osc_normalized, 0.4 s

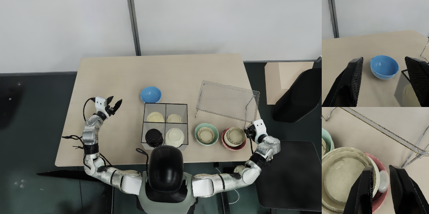R 301 -405 144, 70 30 -65, 39 -92 0, 19. L 383 258 269, 89 -43 -12, -41 -90 15, 50. Camera -122 11 1078, 50 3 -86, 5 -100 -1

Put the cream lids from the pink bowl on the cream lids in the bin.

[-0.020, 0.041, -0.161, 0.002, 0.005, 0.001, 0.57, -0.005, -0.054, 0.004, 0.042, 0.066, -0.174, -0.21]
